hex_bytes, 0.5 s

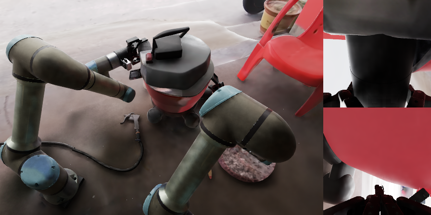R 264 816 725, -41 31 86, -13 -95 28, 0. L -79 675 879, 82 -1 58, 3 100 -3, 74. Camera 975, 0 81 59, 100 0 0

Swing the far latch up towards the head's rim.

6FA8AF746800800800FFF8008008008008008009FA
